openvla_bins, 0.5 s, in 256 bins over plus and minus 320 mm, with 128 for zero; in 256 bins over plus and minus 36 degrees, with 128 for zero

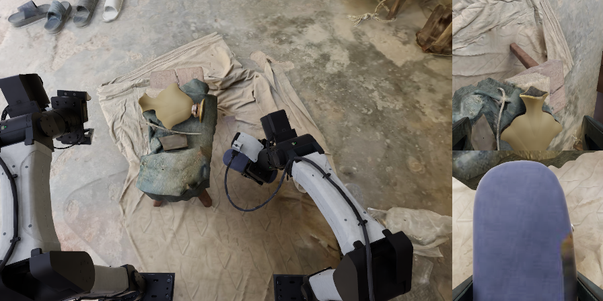R 67 43 751, -41 20 89, 44 -81 38, 62. L -362 -94 676, 0 -28 96, 6 -96 -28, 82. Camera 1031, 0 -41 -91

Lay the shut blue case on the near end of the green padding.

71 121 122 130 116 101 92 128 128 128 128 128 128 213
